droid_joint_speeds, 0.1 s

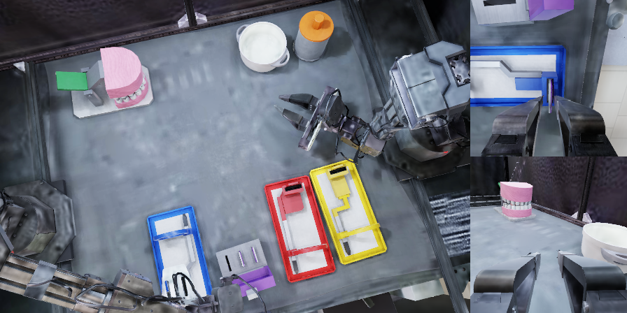R joints -1 26 71 41 -91 1, 142 -156 70, 65 75 -9, 76 -65 7, 17. L joints -35 15 11 -2 65 -35, -233 152 71, 0 4 -100, -100 -1 0, 11. Camera -159 20 887, 24 -5 -97, -23 -97 -1

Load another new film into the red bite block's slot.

[0.00, 0.00, 0.00, 0.00, 0.00, 0.00, 0.72, 0.04, -0.11, -0.20, -0.03, 0.36, -0.04, 0.82]
